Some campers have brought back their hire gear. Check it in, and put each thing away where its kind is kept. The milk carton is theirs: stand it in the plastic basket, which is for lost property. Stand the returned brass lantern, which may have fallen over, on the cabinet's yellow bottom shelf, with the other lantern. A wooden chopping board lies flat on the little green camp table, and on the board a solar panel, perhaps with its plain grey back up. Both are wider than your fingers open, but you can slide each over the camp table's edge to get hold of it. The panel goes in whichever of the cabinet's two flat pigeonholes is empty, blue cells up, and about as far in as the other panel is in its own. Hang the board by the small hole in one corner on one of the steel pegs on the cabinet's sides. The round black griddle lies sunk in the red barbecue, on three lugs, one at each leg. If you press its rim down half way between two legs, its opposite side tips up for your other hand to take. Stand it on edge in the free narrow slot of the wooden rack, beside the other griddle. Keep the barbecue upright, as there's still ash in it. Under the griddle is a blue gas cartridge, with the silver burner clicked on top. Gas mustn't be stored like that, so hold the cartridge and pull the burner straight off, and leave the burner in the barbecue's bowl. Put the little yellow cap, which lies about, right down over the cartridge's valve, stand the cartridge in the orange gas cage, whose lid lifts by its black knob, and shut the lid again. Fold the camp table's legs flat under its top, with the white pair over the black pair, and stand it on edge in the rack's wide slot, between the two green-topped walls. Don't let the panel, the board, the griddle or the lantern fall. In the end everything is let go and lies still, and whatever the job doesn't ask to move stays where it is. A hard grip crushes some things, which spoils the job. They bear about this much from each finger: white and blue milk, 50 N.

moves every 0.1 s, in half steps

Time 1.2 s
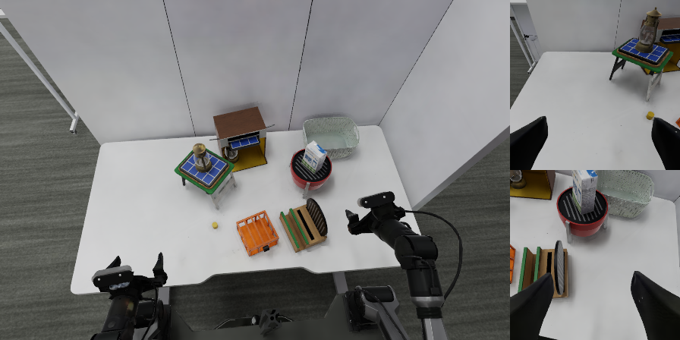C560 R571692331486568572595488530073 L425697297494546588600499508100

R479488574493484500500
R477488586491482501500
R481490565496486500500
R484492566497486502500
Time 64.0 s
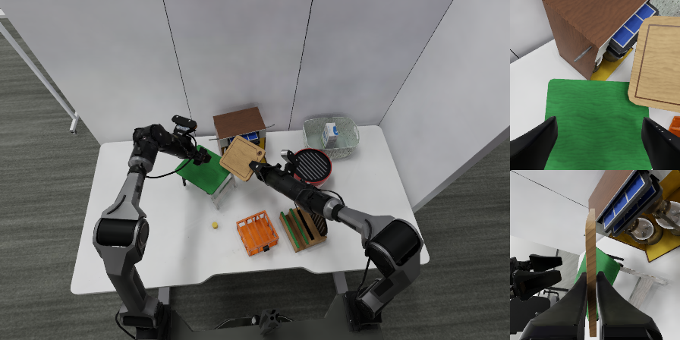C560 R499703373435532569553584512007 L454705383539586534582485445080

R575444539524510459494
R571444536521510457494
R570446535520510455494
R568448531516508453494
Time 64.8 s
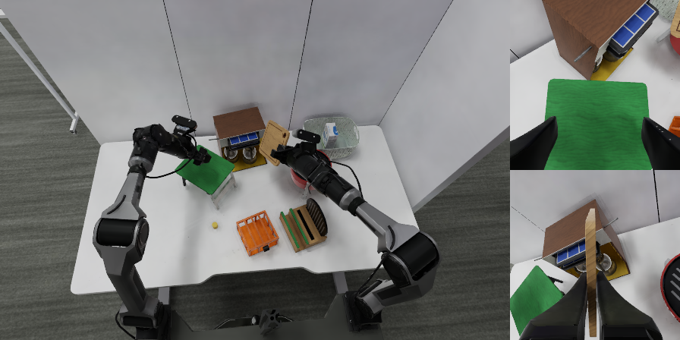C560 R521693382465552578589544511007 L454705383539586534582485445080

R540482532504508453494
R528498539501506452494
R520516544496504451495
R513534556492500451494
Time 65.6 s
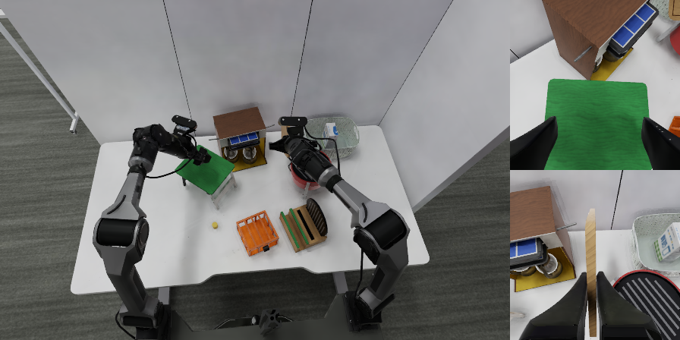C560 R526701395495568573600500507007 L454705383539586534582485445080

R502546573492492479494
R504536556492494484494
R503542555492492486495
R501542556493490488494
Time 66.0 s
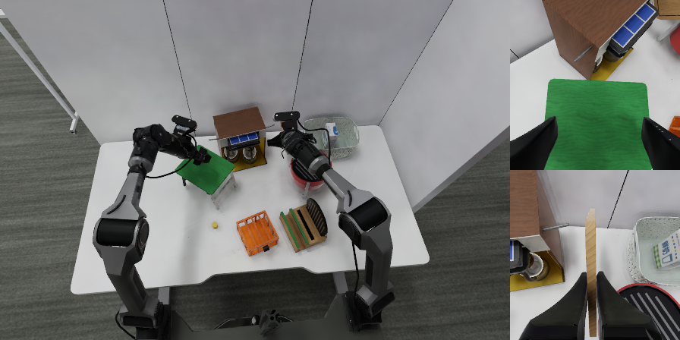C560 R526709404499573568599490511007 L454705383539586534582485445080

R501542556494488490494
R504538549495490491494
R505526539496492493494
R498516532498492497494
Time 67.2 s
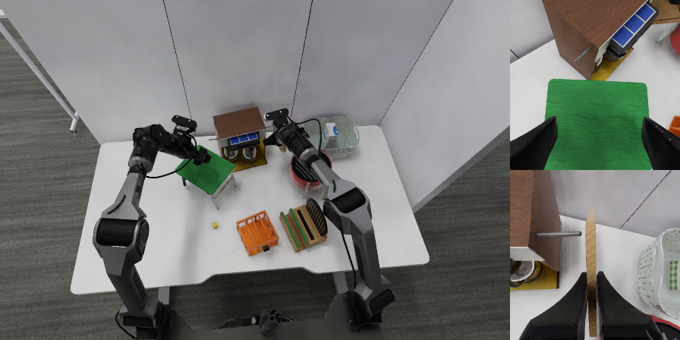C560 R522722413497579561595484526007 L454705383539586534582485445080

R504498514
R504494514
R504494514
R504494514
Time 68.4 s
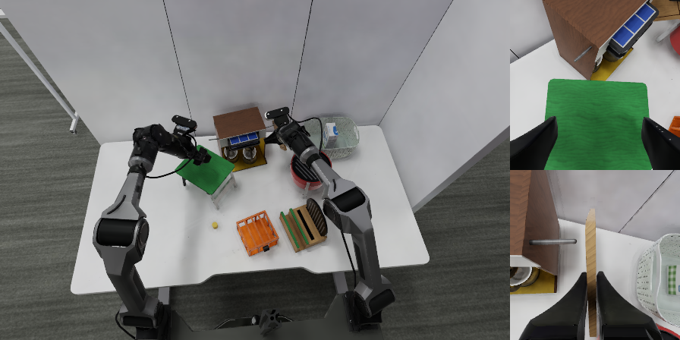C560 R523721415496578562595484526007 L454705383539586534582485445080

hold
R497500499
R494500501501498502494
R496500500
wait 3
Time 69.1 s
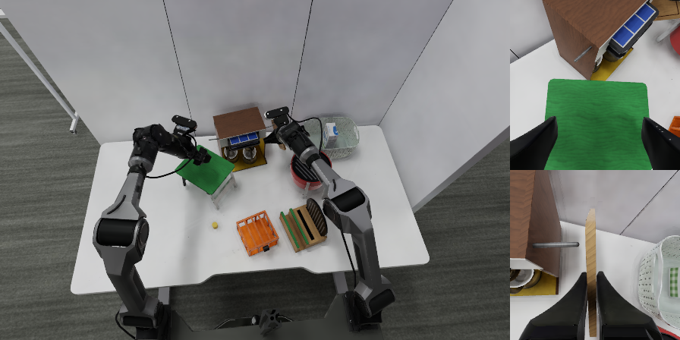C560 R522721415495578562595484527007 L454705383539586534582485445080

hold
R495500496
R492500495498498501494
R491500494
R489500493498496501494
R486502492
R484502493
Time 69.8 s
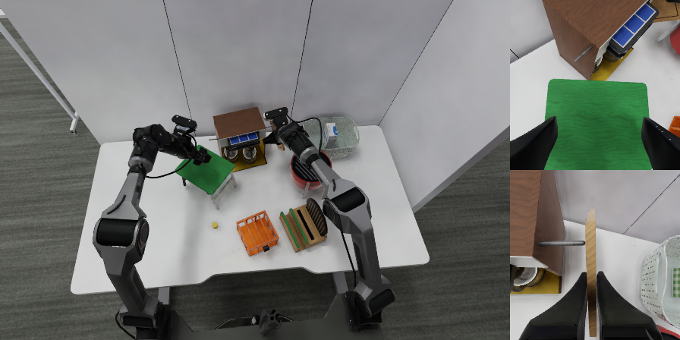C560 R521721415494578562595485528007 L454705383539586534582485445080

R487502494
R492502498
R496502498
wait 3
R492502498499502503494
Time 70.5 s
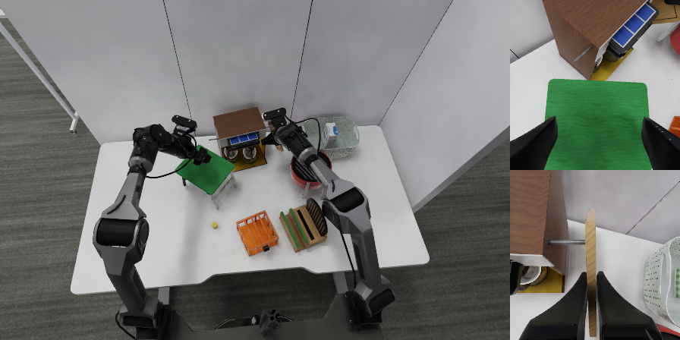C560 R519721414493578562595485529007 L454705383539586534582485445080

R484502496499502505494
R480504494498502508494
R478502495497500511494
R476502496496500512494
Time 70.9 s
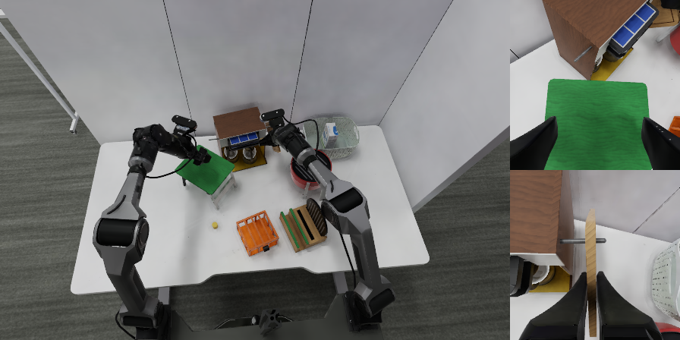C560 R517722413491579561595489529007 L454705383539586534582485445080

R475504494496500512494
R484502496498500508494
R489500497
R496500500
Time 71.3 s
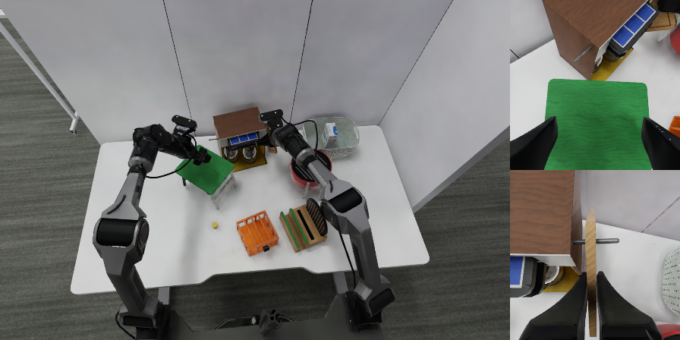C560 R514722413488579560595493529007 L454705383539586534582485445080

hold
R498500501501500502514
R498500501501500502513
R499502498498502501508
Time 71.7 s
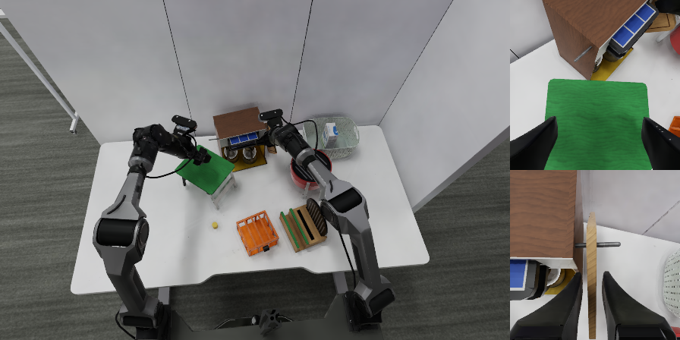C560 R514722413487578561595493529018 L454705383539586534582485445080

R501504497
R502504496
R502504496
R501504497 L523500500506504506460
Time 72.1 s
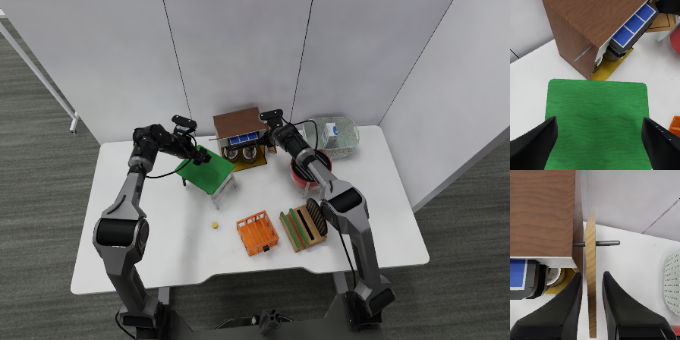C560 R514722413487579560596494528018 L454705383538586535582485445072

L548502501511510514460
R503484486 L574502499518516522471
R507468473 L588500495522518524490
R508464471 L572498496520514521500
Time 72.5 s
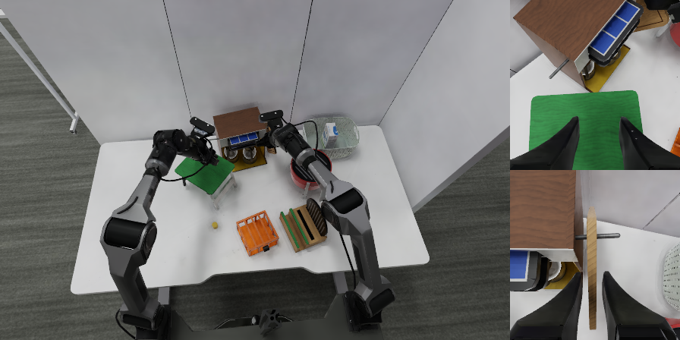C560 R514721411488580559596494528018 L465707383532587539578500437036

R514450466499502503482 L571496497521514520500
R520444460499504505482 L575494497524516520500
R520452464499506505495 L566494497522514517500
R529464471495514510500 L571496494523516519500
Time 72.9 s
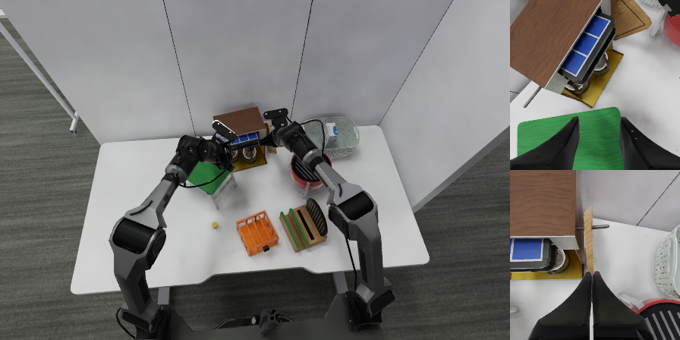C560 R517713405487580559597496526000 L476708382526585546571516431036

R538476477488520514500 L576500494524518520500
R535486481488520514500 L565500496520514518500
R542490488486522516500 L570506495522516517500
R547494493485526518500 L576510494523518519500
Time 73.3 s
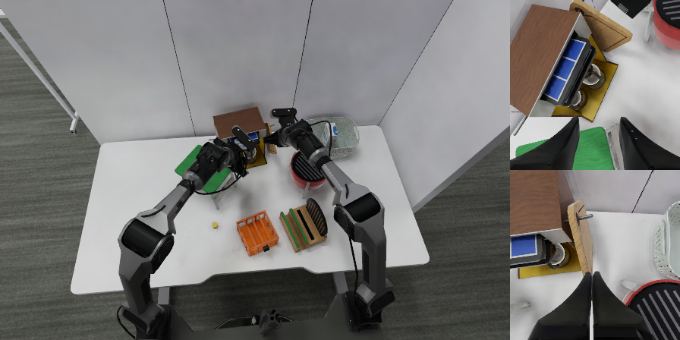C560 R521711403487583555599506515000 L487708381522581554562531428036

R539494495488522514500 L564510494521516515500
R542496496487524517500 L569510491522518517500
R544498495485526518500 L574512490525520518500
R537496496489522516500 L561510493520516514500
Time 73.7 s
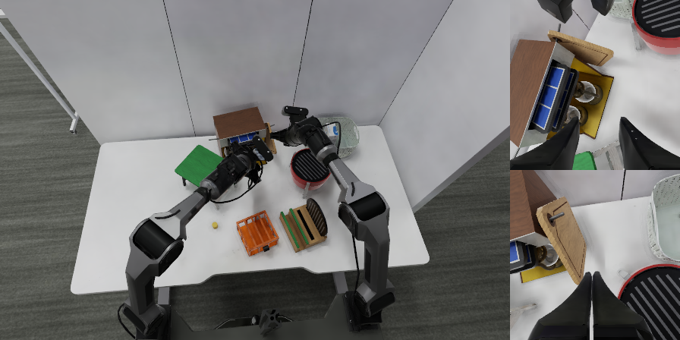C560 R527712403486586550599516500000 L498709380520576562550546427036

R539498495487524517500 L566510490521518515500
R542502496485526518500 L575512489525520518500
R536500497488520514500 L562508490520516514500
R540502497486522516500 L568508489523520514500
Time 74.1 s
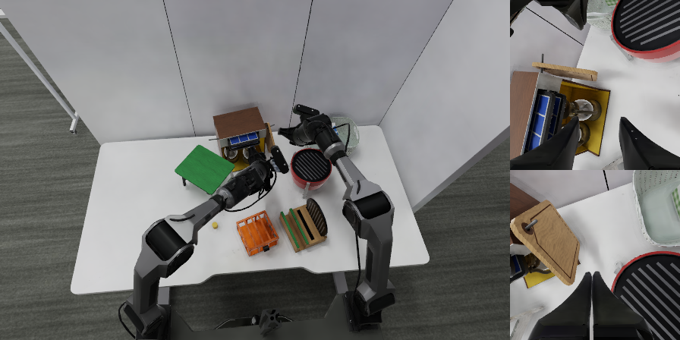C560 R533713402484588545596524486000 L508712378520571568538559428036

R543502497485526518500 L574506488528522516500
R534500498489522516500 L560502491523518512500
R537502499487524517500 L567506487523520512500
R540504497485526518500 L573510486525522515500
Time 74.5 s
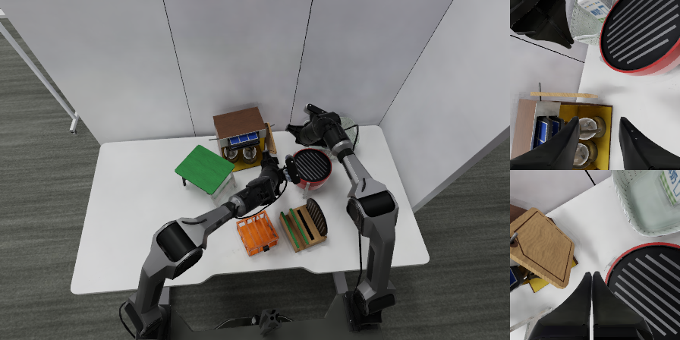C560 R539714402481590540590532470000 L519714377522562575522572434036

R547508497481530523500 L586512483530526519500
R553512498480534524500 L593512479535530519500
R553518498480534524500 L593508479535530516500
R550524498480534524500 L591506480535530516500
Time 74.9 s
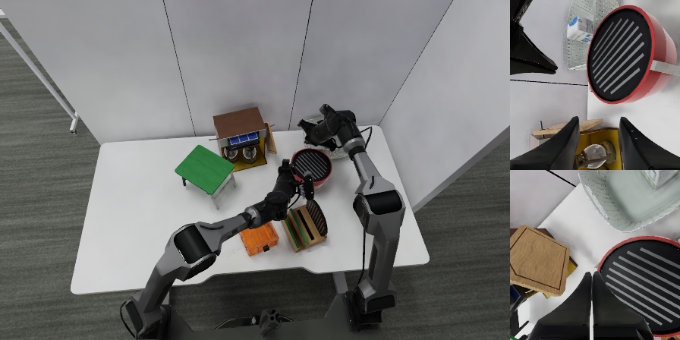C560 R546715402477590536578539452000 L532718374528553580505583444036

R533522496484522517500 L564500487524520509500
R528534497485520514500 L557500486521518508500
R527542498485518514500 L554498488521518508500
R527546498485518514500 L556500487521518508500
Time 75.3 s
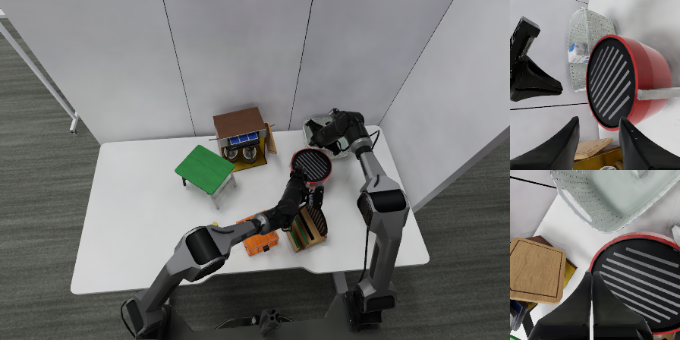C560 R550719402473591532568541440000 L540720372534545583493589455036

R522534501491512508500 L539498488515512505500
R514532501496508505500 L524492493509506499500
R508530502 L512488497
R507532503 L508488498
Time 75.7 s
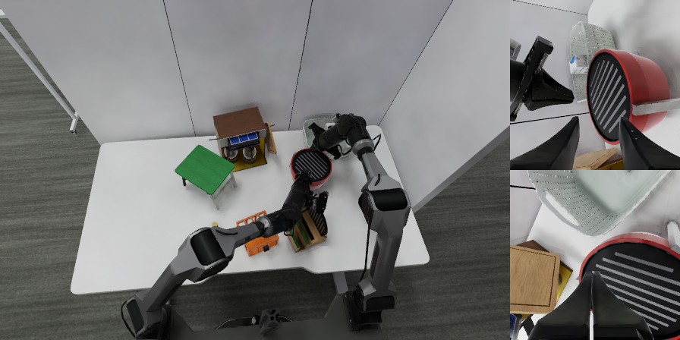C560 R552723401472591530564541436000 L544721371537542583489590459036

R508528505 L508490498
R509526504 L508490498
R508526502 L507492496
R508526502500502500500 L503494498
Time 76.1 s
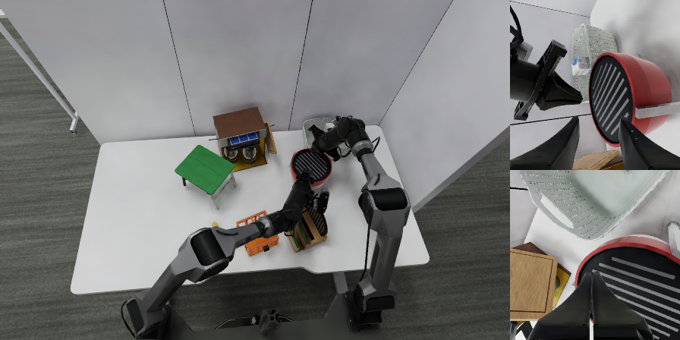C560 R552726402472591531564542435000 L545720370538541583490591459036

R508526502
R508520502
R508514502
R505512501
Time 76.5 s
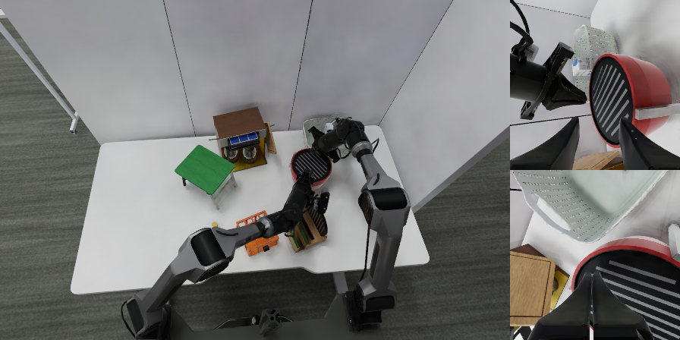C560 R552728402472591531563542435000 L545720370538541583490591459036

R505510501
R505508501
R504504500
hold
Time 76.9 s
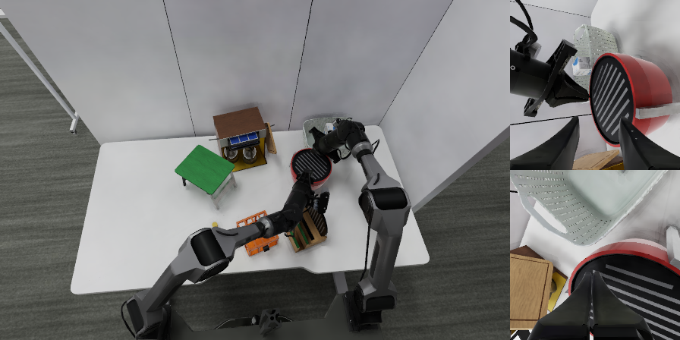C560 R553729402472591531563542435000 L545720370538541583490591459036

hold
hold
hold
R501508502
R502518503
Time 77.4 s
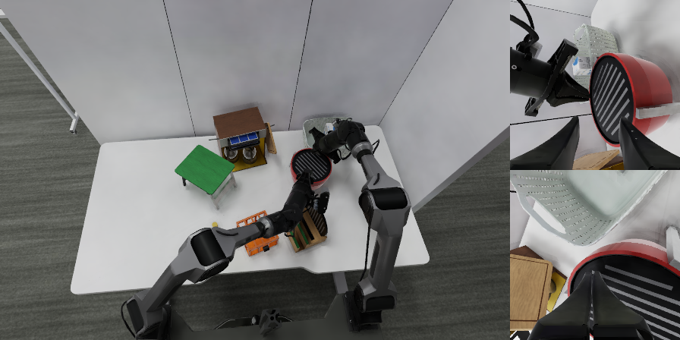C560 R553730402472591531563542435000 L545720370538541583490591459036

R502516503
R501518502
R500518500498498501500
R500518500
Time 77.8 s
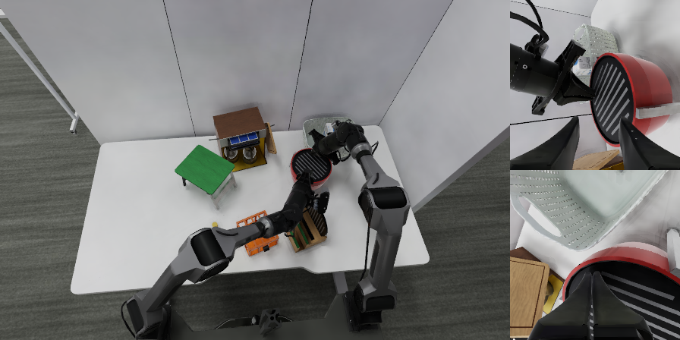C560 R553733402471591530564542435000 L545720370538541583490591459036

R500518500
R501518502
R502520499
R501520497
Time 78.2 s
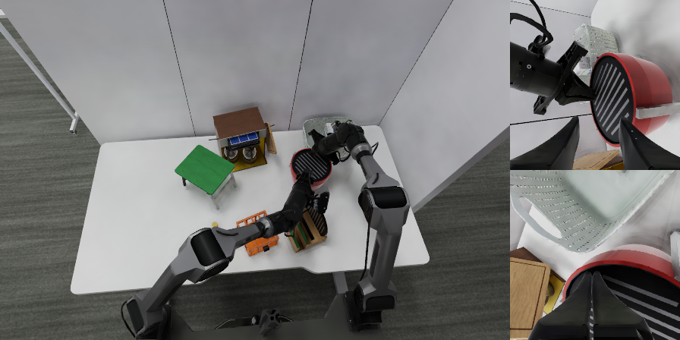C560 R553733403470590532563543436000 L545720370538541583490591459036

R502520496
R501518495
R503520493
R503520493
R503520493
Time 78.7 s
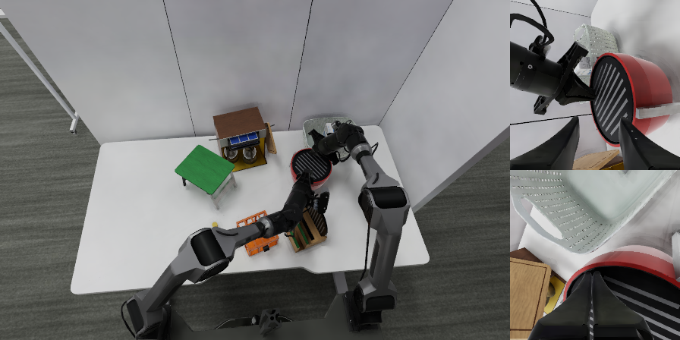C560 R553733403470590532563544436000 L545720370538541583490591459036

R503518493
R501516495
R501514495
R501514495
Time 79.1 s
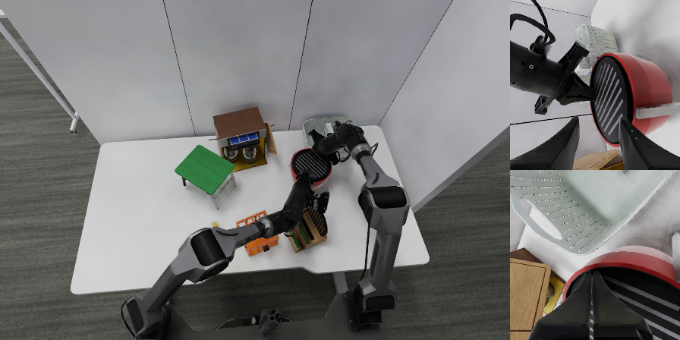C560 R553734403470590532563544436000 L545720370538541583490591459036

R501512495
R501508495
R501504495
hold
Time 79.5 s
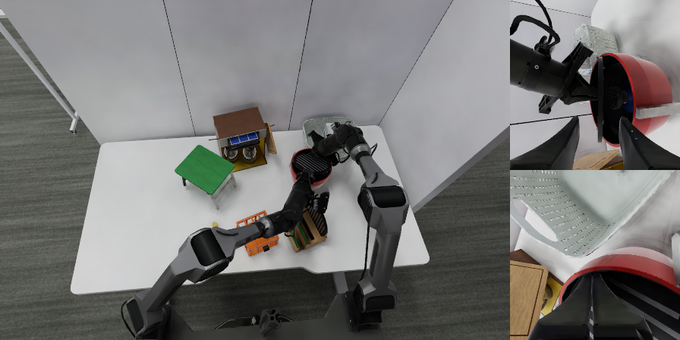C560 R553735403471590532563543435000 L545720370538541583490591459036

hold
hold
L507508515
L509514527498498501500
L511518533
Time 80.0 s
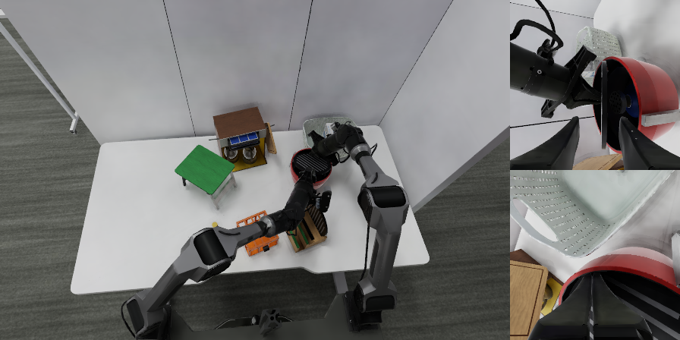C560 R553735403471590532563543435000 L547720372538540583490591461036

L505520527
L503520524
L504518521
L507516519
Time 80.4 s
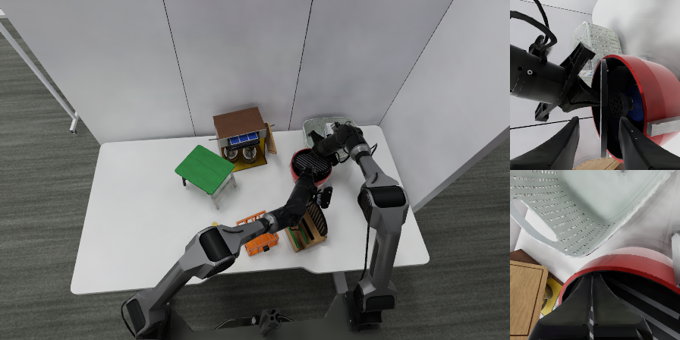C560 R553735403471590532563543435000 L548722376537541584490591460036

L506516517
L506516517
L506516517
L505514516
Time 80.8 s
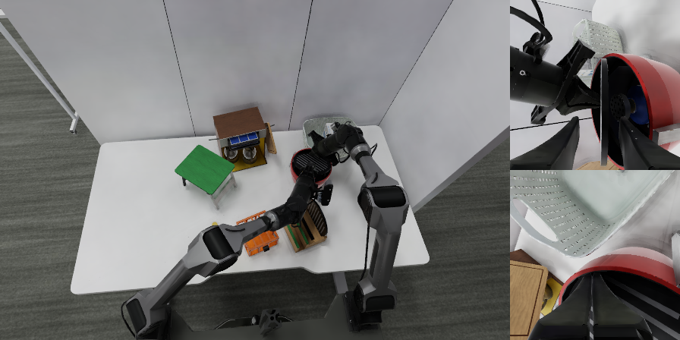C560 R553735403471590532563543435000 L548723379536541584490591460036

L503512510
L503510505
L501508502
L501506502
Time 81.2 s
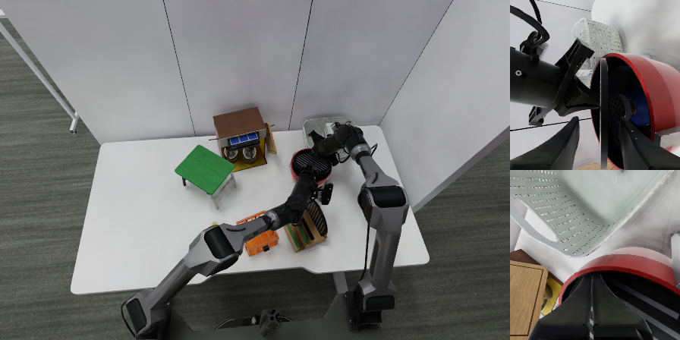C560 R553735403471590532563543435000 L548723379536541584490591460036

L501508502497502499463
L501506502497502499463
L501506502497502499479
L499502503499500498495
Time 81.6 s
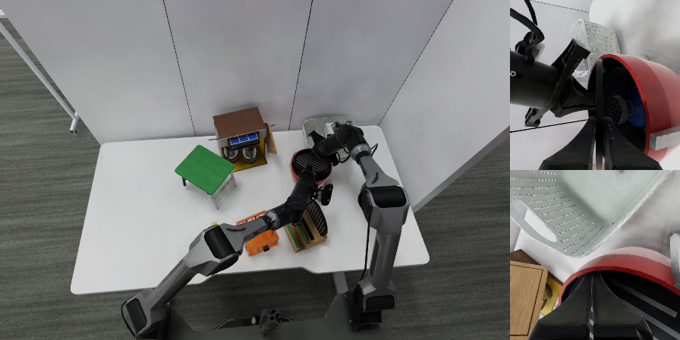C560 R553735403471590531563543435000 L549724379536542583490591459006

L499500503499500498495
L499500503499500498495
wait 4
R497472499
R496444500
R497426499500500500536
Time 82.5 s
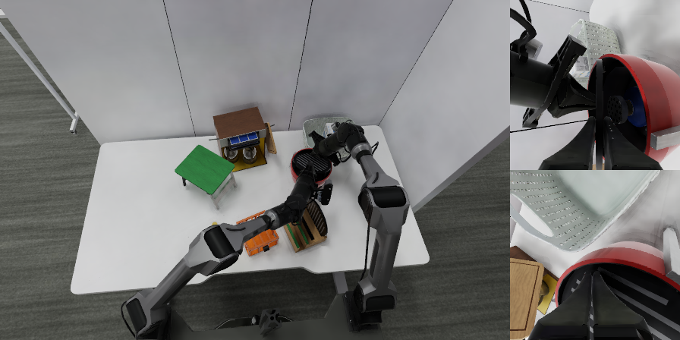C560 R554734401471592527564539434005 L549724379537542583490591459006

R498412508505502501536
R524412528515504502525
R550414540521504504506
R562408533526506512500
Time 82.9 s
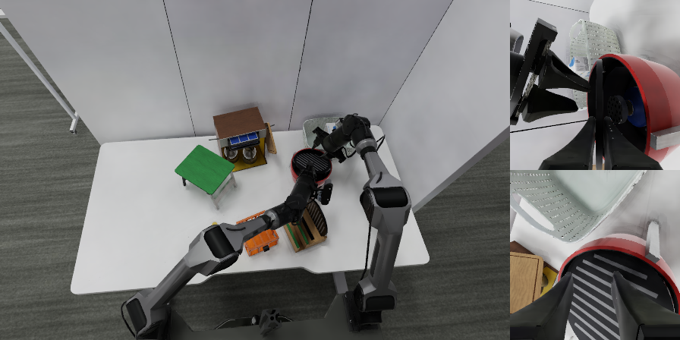C560 R558727399471593523565536433035 L549724380537542583490591459006

R564398520530506519500
R550398509530504522500
R526400489529504525500
R506404471528504527500
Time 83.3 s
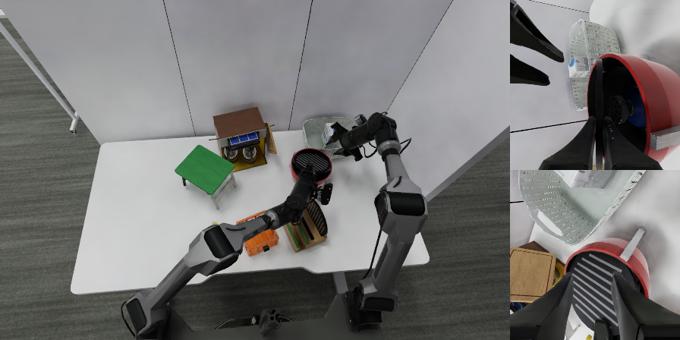C560 R567717396462588528559547435035 L549724380537542583490591459006

R496404463528504530500
R489404462529506529500 L500486500
R484406463531508528500 L500472500
R482408462530508526500 L500460500
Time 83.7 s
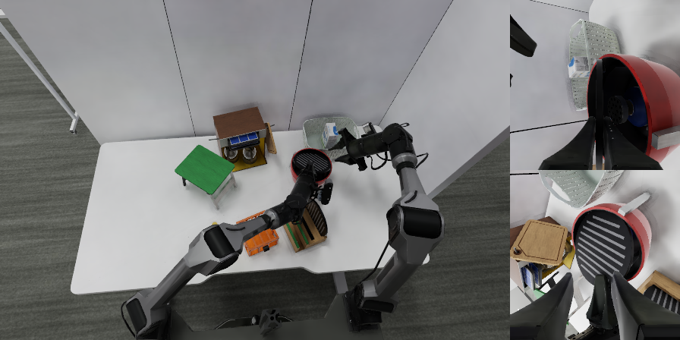C560 R564708384448580532551558437035 L549724380537543583490590458006

R470414467529508525500 L498446497501498497495
R461420470529510525500 L495434496501498495495
R458428474527510521500 L494426494503498493495
R474440495524510513500 L488414491500494484495
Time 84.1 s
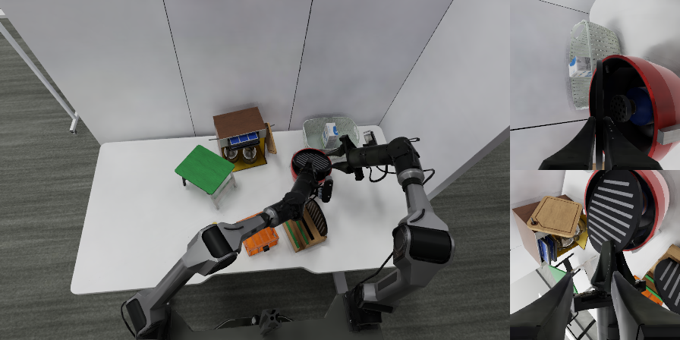C560 R558701374439571536542567440035 L548721379537545581494588454006

R489452513523510507500 L479408489497488476495
R499460526520510502500 L473414486493484469495
R503462528517510501500 L470426485491482466495
R505462527517510501500 L477444488495486477495
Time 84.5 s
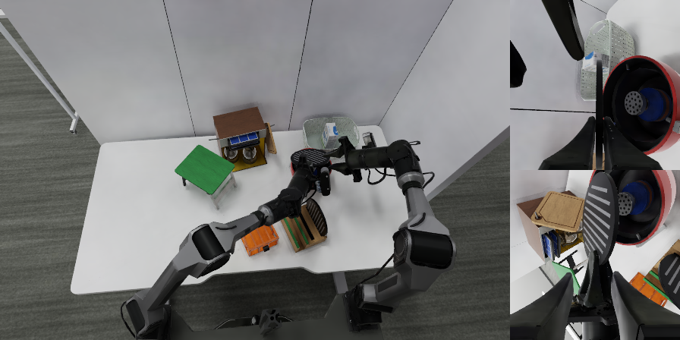C560 R557700373438569538541569440035 L544712378537544582512585449006

R505462527517510501500 L479450489496488479495
R503466524517508501500 L481452488496490479495
R501474518512506500500 L480450486496490479495
R501486509507502500500 L487450489501494486495
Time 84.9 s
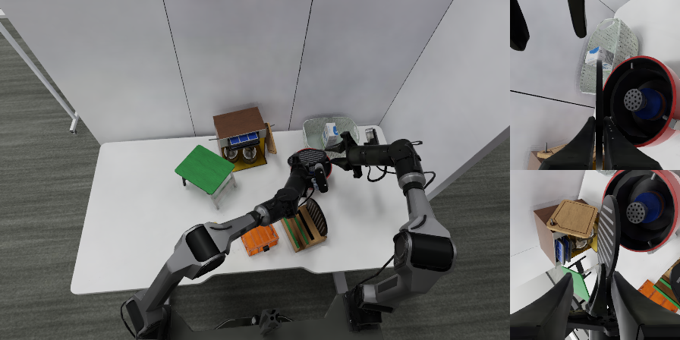C560 R557696376440566544539573444035 L541710377536545582525579445006

R500494504 L490450492502496487495
L489452490502496487495
L487454489501494486495
L487454489500494484495
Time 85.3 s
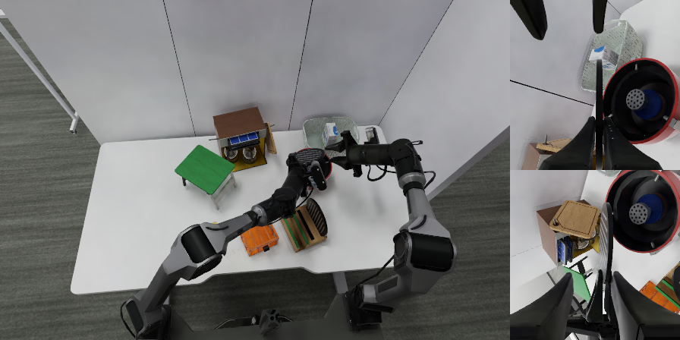C560 R557696377440566545538574444035 L539708376536545582533576444006

L489454490502494487495
L493458492504498491495
L496462493507500496495
L499464494508502498495
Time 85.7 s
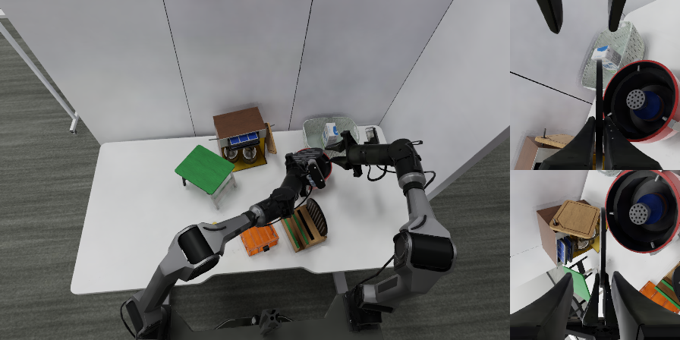C560 R557696377440566545539574445035 L538707375536545582538573443006

L500464496509502499495
L501462495509502499495
L501462495507504500495
L501468495507502500495
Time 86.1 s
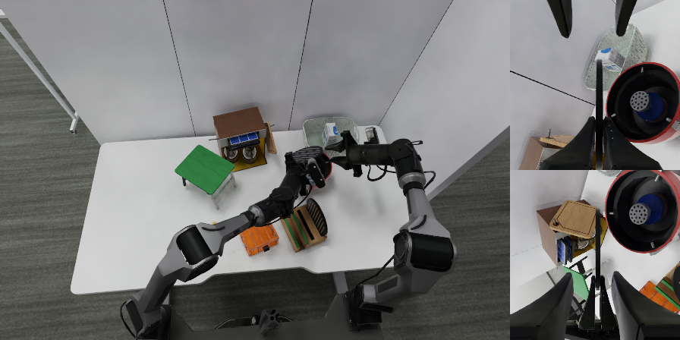C560 R557696377440566545539574445035 L538704375536543583539573444006

L501480497
L502492499
hold
hold
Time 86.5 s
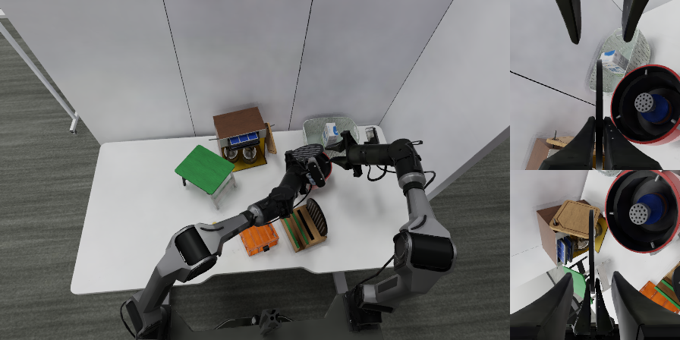C560 R557696377440566545539574445035 L538703375536542583538575445006

hold
R492510510
R482520520
R484520519
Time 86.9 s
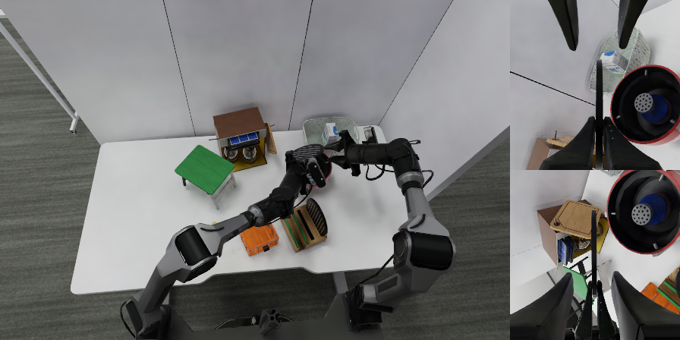C560 R555696378439565545539574445035 L538703375536542583538575446006

R482524520
R484526519
R484526519500498500500
R488522514
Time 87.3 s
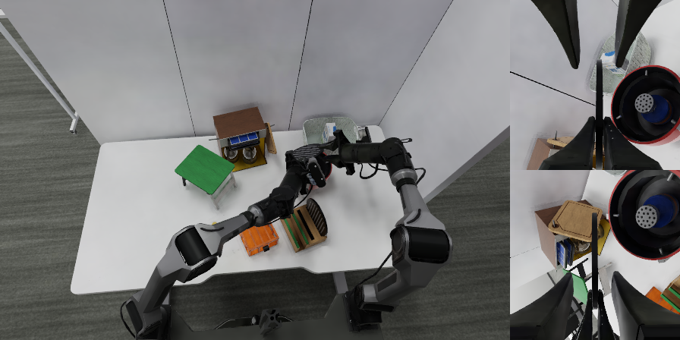C560 R553699380439565545539574446035 L538702375536542583538575446006

R488520512
R488518512
R488518512
R488520512
